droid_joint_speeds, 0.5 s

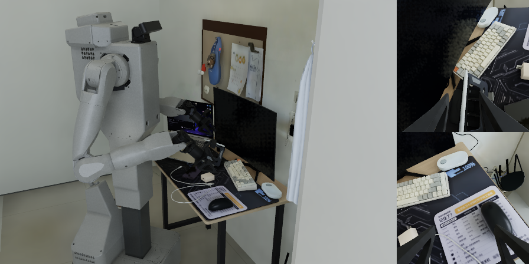R joints 6 -24 22 121 -47 -54 -26, 490 -79 185, 65 34 -68, 32 -93 -16, 79. L joints -44 23 12 -136 3 36 13, 361 307 211, 81 -11 -57, -30 -92 -26, 40. Camera 968 -1589 936, -32 88 -34, 94 34 0

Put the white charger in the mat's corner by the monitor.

[-0.48, -0.18, 0.62, -0.08, -0.41, 0.00, -0.16, 0.14, -0.17, 0.04, 0.24, -0.03, 0.06, 0.04, 0.28, 0.56]
